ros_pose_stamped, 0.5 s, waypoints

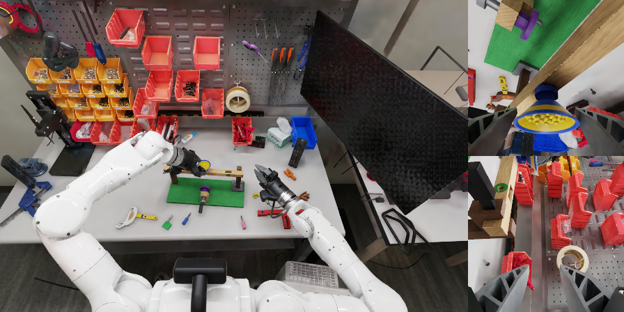R 511 -186 221, 78 62 0, 2 -3 100, 31. L 531 41 204, 32 -55 -77, 87 50 0, 58. Camera -81 -61 1046, 62 -2 -78, 0 -100 3
right_pose: {position: {x: 0.5112, y: -0.1865, z: 0.2207}, orientation: {x: 0.320, y: 0.631, z: 0.642, w: 0.296}}
right_gripper: {position: 0.0311}
left_pose: {position: {x: 0.5315, y: 0.0413, z: 0.2045}, orientation: {x: 0.470, y: 0.815, z: -0.170, w: 0.294}}
left_gripper: {position: 0.0575}

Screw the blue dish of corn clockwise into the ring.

right_pose: {position: {x: 0.5113, y: -0.1865, z: 0.2206}, orientation: {x: 0.320, y: 0.630, z: 0.642, w: 0.296}}
right_gripper: {position: 0.0310}
left_pose: {position: {x: 0.5340, y: 0.0415, z: 0.2048}, orientation: {x: 0.617, y: 0.709, z: -0.224, w: 0.258}}
left_gripper: {position: 0.0548}
